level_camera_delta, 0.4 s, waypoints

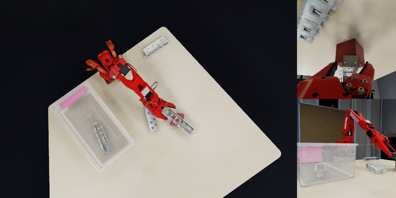R 81 1370 189, 50 75 -43, 63 1 78, 45. Camera 1436, 0 98 18, 100 0 0

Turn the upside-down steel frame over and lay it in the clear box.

R502495502533498541501
